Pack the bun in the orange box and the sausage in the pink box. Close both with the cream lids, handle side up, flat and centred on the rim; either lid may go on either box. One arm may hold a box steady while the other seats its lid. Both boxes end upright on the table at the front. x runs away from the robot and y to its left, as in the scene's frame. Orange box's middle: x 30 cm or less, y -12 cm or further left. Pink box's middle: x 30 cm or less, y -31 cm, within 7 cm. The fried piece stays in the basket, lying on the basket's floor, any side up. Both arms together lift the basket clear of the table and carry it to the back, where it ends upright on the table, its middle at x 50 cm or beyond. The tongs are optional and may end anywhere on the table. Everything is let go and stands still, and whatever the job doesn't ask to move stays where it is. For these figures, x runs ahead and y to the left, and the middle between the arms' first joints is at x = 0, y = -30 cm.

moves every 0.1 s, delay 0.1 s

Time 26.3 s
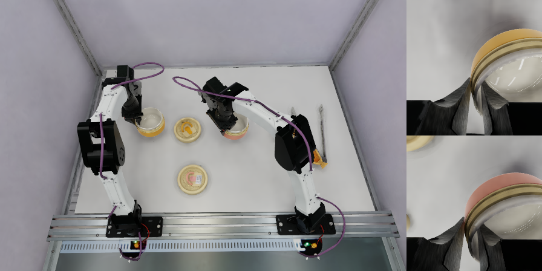C561 R512722369487597518582500558016 L427720382500597525600499503012

R472482436508498506490 L525485429509511499490
R476488451509500506490 L521494439508510499490
R479491463509501507490 L518499450507509499490
R485497484509503508490 L513508473507506498490
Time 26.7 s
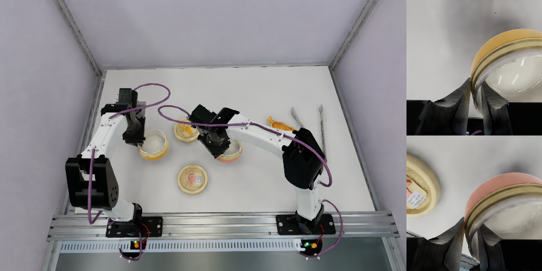C561 R506724348487598517578499563016 L432720361502596527600499496012

R490504498508504507490 L509517489506505498490
R493498508508504507490 L507512501505503499490
R493490512508503507490 L507503507506503498490
R492484513508502507490 L507494510507503498490
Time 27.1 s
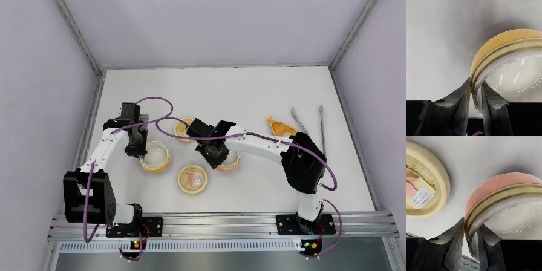C561 R504729343487597518579499561016 L433725353502596527600499494012

R493483511508501506490 L506493509506503498490
R495483510507501505490 L506494505504503498490
R496484509506501505490 L506494503504503499490
R497484508506500505490 L506494503504503499490
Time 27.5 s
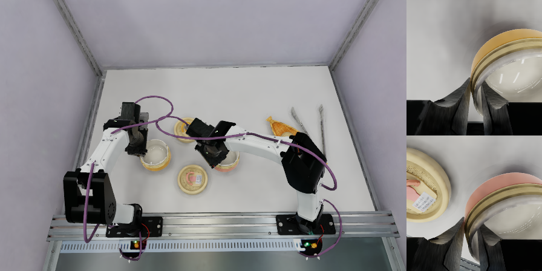C561 R503729344486597520580499561016 L433725355502596530600499494012

R496484508506500505490 L506494503503503499490
R496484508506500505490 L506494503503503499490
R497484508506500505490 L506494503503503499490
R497484508506500505490 L506494503503503499490
R497484508506500505490 L506494503503503499490
R497484508506500505490 L505494503503502499490
R497483508506500505490 L503495503503502499490
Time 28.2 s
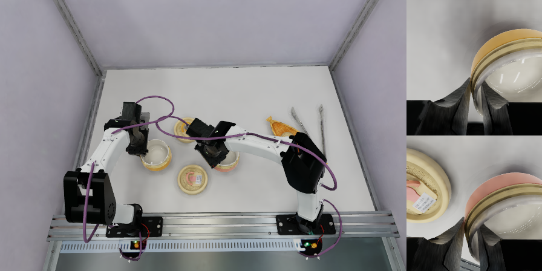C561 R503729344485597520580499561016 L434725355503595530600500492012

R498484507505500504490 L502495503503501499490
R498485507505500504490 L501495503503501499490
R498485506505500504490 L501495502503501499490
R498486506505500503490 L501495502503501499490
R498486506505500503490 L502496502
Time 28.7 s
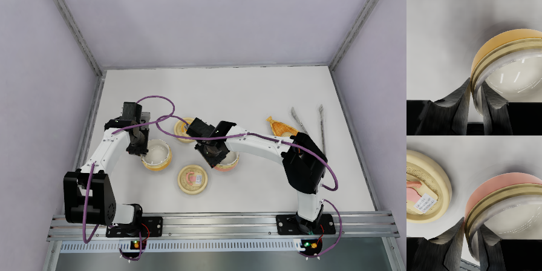C561 R503729344485597521580500561016 L434725355503595531600500492012

R498485506505500503490 L501496501
R498486506504500504490 L501497501
R498486506504500504490 L501497501
R498486506504500504490 L501497501
R498486505504500504490 L501498501
R498486506504500504490 L501498501
R498486506504500504490 L501498501
R498486506504500504490 L501497501
R498486505504500504490 L501498500
R498486506504500504490 L501498500
R498487505504500503490 L501498500
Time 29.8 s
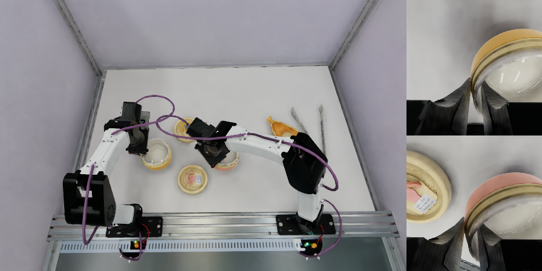C561 R503728345484596522580500560016 L434724356503595532600500492012

R498489505504500503490
R499491505503500502490
R499491505503500502490
R499491505503500502490
R499491505503500502490
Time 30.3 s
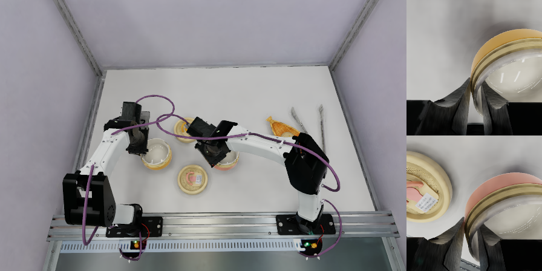C561 R503727345484596522580500560016 L434724356503595532600500492012

R499491505503500502490
R499492504503500502490
R498493504503500502490
R498495503
